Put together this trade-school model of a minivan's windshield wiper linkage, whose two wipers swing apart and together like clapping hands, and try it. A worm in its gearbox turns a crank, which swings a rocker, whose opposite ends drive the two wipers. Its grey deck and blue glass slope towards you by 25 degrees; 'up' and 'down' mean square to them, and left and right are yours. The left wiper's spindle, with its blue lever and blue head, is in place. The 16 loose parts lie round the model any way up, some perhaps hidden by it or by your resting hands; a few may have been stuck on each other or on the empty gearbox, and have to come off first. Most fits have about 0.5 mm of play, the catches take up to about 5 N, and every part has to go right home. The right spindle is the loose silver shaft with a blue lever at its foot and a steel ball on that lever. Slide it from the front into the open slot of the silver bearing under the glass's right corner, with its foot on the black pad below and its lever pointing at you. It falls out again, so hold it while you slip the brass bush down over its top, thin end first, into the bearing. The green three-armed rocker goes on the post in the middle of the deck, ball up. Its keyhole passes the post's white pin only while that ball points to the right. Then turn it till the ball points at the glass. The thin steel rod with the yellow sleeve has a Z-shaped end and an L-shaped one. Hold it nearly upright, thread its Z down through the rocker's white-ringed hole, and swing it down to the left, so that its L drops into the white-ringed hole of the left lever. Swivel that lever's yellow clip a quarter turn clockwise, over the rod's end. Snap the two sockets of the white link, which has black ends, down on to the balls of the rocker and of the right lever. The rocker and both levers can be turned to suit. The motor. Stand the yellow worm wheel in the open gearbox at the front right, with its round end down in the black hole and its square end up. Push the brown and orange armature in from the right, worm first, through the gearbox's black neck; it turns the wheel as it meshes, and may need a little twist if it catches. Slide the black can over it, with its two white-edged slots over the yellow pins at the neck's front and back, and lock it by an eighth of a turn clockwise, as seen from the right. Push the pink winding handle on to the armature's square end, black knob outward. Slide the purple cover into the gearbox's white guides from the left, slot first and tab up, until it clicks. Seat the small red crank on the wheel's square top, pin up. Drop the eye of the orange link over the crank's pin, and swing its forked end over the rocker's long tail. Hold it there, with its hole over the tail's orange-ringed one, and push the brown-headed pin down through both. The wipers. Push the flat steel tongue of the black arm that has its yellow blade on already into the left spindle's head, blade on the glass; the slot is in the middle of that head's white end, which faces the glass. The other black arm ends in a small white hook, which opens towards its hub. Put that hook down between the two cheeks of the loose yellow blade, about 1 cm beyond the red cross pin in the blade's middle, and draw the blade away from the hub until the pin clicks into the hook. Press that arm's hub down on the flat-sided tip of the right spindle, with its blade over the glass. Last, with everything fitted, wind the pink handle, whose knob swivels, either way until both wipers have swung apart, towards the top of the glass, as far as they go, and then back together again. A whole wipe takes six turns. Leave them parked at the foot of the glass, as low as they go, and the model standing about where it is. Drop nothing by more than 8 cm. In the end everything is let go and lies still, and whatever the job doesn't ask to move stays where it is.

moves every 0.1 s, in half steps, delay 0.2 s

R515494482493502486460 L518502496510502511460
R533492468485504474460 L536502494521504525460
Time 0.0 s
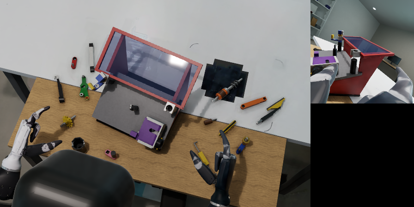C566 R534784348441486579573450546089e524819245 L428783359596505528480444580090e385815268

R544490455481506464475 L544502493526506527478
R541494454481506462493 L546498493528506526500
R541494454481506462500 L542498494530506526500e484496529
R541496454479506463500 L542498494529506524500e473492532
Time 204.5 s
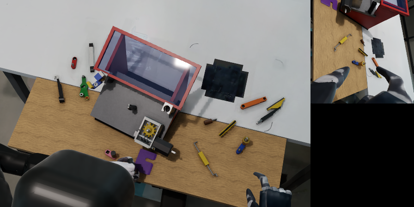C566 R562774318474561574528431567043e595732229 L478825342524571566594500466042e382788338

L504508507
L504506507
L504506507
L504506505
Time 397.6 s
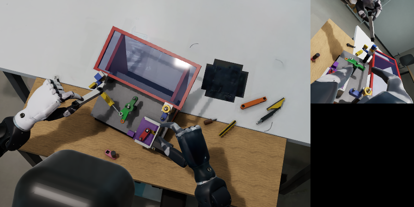C566 R503766350422531554514424564029e539814266 L451762368590536524527409533011e354777320

L569494462478518472493
L571496461478518474493
L550500474486512484493
L549502475485512486493
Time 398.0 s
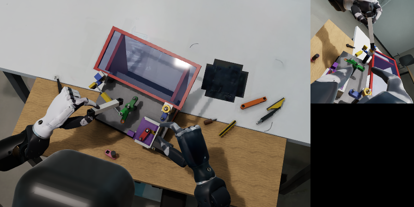C566 R503766350421530554514424563029e538814267 L463761361598520509514411544011e364788323

L554504473482514485493
L554504471485514486493
L547504476486510490493
L540506480487508492493
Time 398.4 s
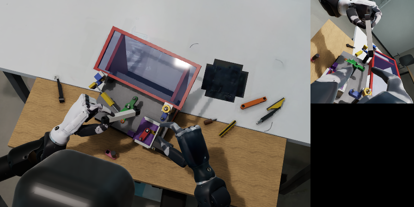C566 R503766350421530554514424564029e538814267 L472761356600510498509415552011e374796323

L538506481489508493493
L531506485492506496493
L524506490493506498493
L520506491494504500493
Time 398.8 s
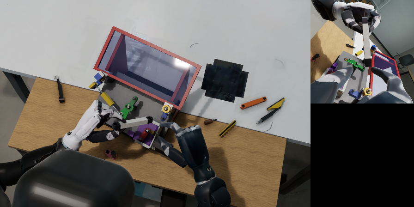C566 R503766350421530554514424564029e538814267 L479761352600504492508419558011e381801323

Re491502503 L518506492496504499493
Re489502504 L518504492
L516504492496504499493
L516506492496504501493e511500507
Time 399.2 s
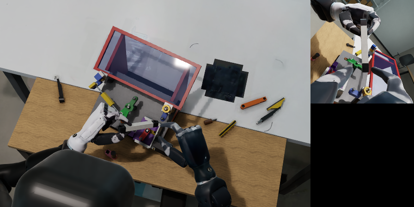C566 R503766350422530554514424563029e537815267 L483762350599503489509421560011e384803324

L513506495
L508504497
L504502501
L504502501
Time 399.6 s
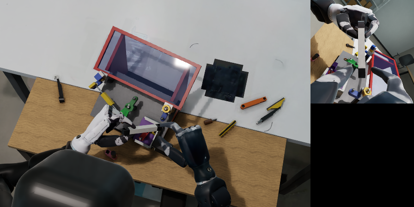C566 R503766350422530554515424563029e537815267 L485762349599504487511421561011e385803324

hold
hold
hold
hold
hold
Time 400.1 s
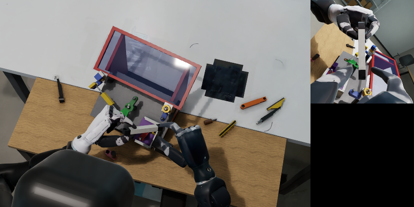C566 R503766350421530554514424563029e536815267 L485763349599504487511422561011e386803324

R495502504
R490504508500496500500
R487504511
R485504511498496501500
R484498510
R486498509501498502500
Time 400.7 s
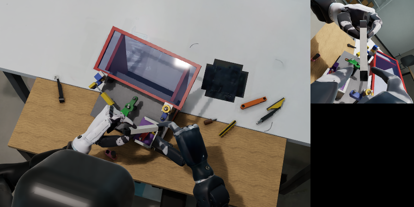C566 R501768351421531552513425565029e535815268 L485763349599503487511422561011e386803325

R490498508
R492500507498498501500
R492498507
R492498507
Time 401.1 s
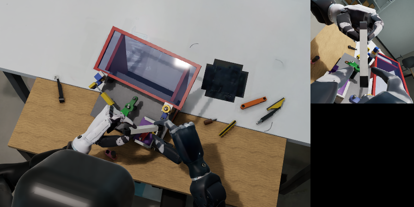C566 R499768352420531551512425565029e534815269 L485763349599504487511422561011e386803325

R494500506
R497498503501498502488
R499498503501498502488
hold
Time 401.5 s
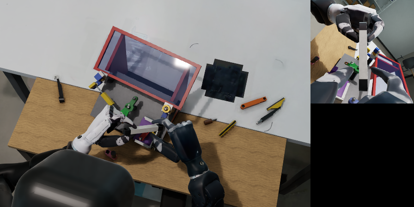C566 R498769353420532550512425566025e534815270 L485763349599504487511422561011e386803325

hold
hold
R500496500
R500498500500500500486
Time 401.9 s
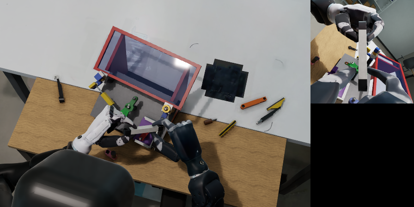C566 R498769353419532550512426566016e534815270 L486763349599504487511422561011e386803325

R500498500500500500486
R500500500500500500493
R500500500500500500493
R500500500500500500493
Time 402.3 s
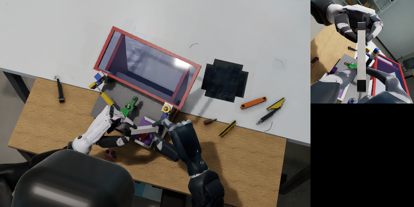C566 R498768354419531550512425566012e534815270 L486763349599504487511422561011e386803325

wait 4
L498500501498500501528
L498500501498500501528
L499500503500500500516
hold
hold
hold
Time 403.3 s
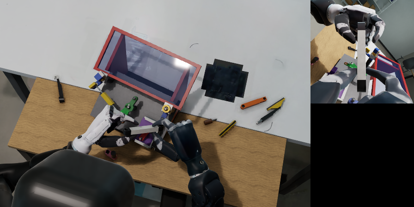C566 R498768354419531550512425566012e534815270 L486763349599504487511422562028e386803325

hold
L490500501
L482500502
L484500503
L485502501
L485500499
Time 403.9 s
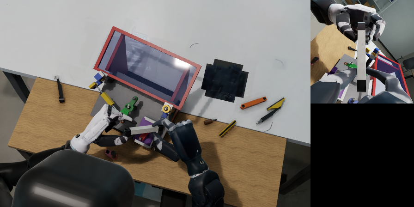C566 R498768354419531550512425566012e534815270 L484762350599504487511422561028e384802325

L484500501
L482500502
L482500502
L484500501
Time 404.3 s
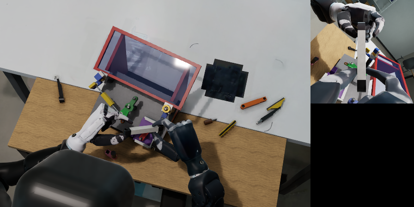C566 R498768354419531550512425566012e534815270 L481762350599504487511422561028e382801324

L490500501
L496500499
hold
hold
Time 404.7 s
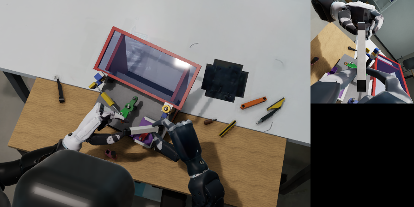C566 R498768354419531550512425566012e534815270 L479762350599504487511422561028e380800324

R492506503494492513493
R487510505487484523493
R487514506482482527493 L493498498
R489512506480484528493 L487496498
R492508503478486529493 L472494499
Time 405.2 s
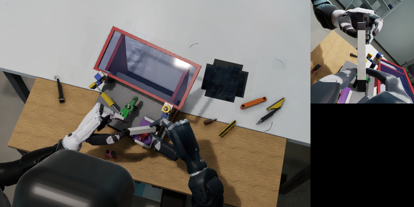C566 R496770354413525542514431571011e533815270 L479762350599504487511422561028e379800323

R494506502476486529493 L461492498
R496504499476488527493 L468494498502500506500
R496504499474488528493 L478496499506500511500
R497500499474488528493 L491496499510502516507
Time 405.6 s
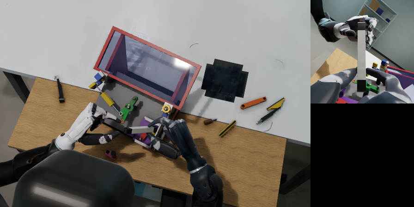C566 R495771354405512529519446582011e530815271 L474761350599504487511422561028e374797323

R497502499473490526493 L498496501513502519507
R497500499470492525493 L507494502517502526505
R497498497470492525493 L511490501523504530500
R497494497472492522493 L515488499526504531500
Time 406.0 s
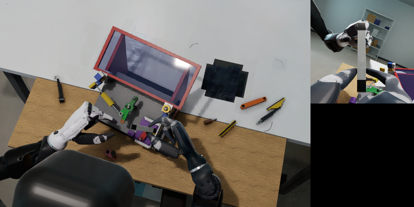C566 R495772354402496521521471593011e532814272 L472761349597517486522420556032e369790325

R502498499467496520493 L515488501526504533500
R547518507463504502493e695418503 L516488499524506534500
R553510512468506498493 L516486499526504533500
R528494503472502503493 L517484501526504531500
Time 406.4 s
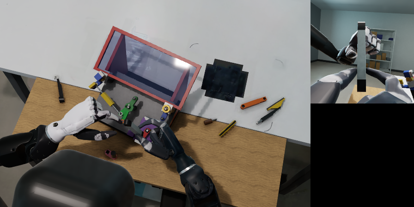C566 R489770352404478515517495598011e546810272 L474759349592538486540420544032e367782332

R513490502471500508493 L518484498526506531500
R508492497469500508493 L517486501526504531500
R508488499469502508493 L517484501526504531500
R502488495469502508493 L519484500526506531500
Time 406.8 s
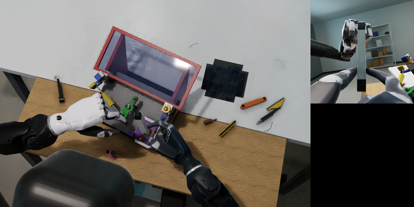C566 R493771352406475521516522596011e563799274 L477758349580559490559426531032e368770340

R502488493471502508493 L519482500527506531500
R496488489469502508493e527460524 L519482500527504531500
R494488487467504507493e527454531 L519482500527504531500e541446539
R497478486470506506493 L519480500527506529500e546448537
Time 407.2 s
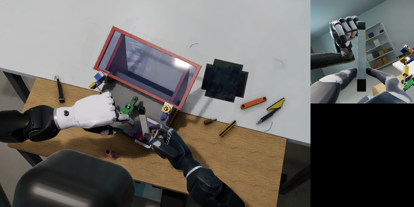C566 R492771351408474529514548587011e569793278 L481757348564577498576438518032e372759348

R497474484472506505493 L523480499524506528500
R494482487484502503493e520458527 L523478500525506530500
R497484497e525458517 L523480500525506530500
R506486506506502498493 L523480500527506529500
